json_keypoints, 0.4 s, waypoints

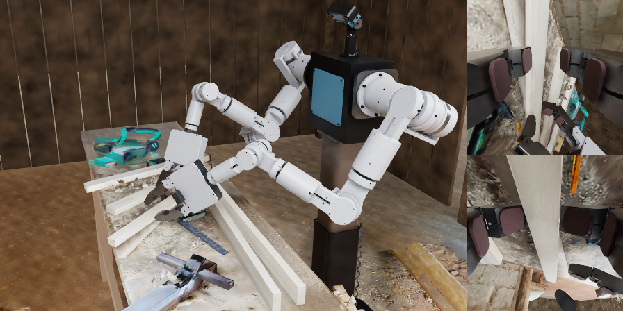R 631 -179 15, 35 24 -91, -57 82 0, 16. L 727 -45 70, 54 -62 -57, 42 -39 82, 56. Camera 1034 1613 878, -32 -88 -34, -94 34 0
{"right": {"points": [589.1, -208.6, 123.8, 640.7, -194.0, 14.9, 620.3, -164.8, 15.1]}, "left": {"points": [662.0, 29.0, 138.5, 742.6, -59.9, 101.0, 710.7, -30.7, 39.1]}}

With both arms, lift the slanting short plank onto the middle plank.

{"right": {"points": [595.5, -207.8, 130.8, 639.2, -187.5, 20.2, 624.8, -166.7, 21.2]}, "left": {"points": [662.2, 29.1, 139.2, 742.9, -59.9, 101.7, 711.0, -30.5, 39.7]}}
